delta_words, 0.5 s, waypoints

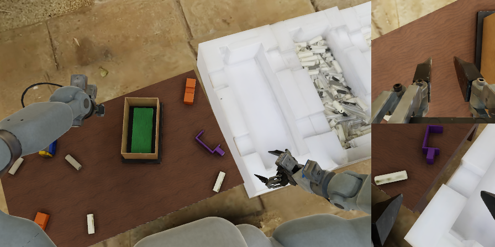R 251 1157 230, -58 71 39, 55 0 83, 90. L -302 1162 410, 0 97 26, 100 0 -2, 27. Camera 1447, 0 95 30, 100 0 0

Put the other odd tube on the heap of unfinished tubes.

R left 60 down 20 near 30 ccw 6 open 1 L right 1 down 1 cw 1 close 1
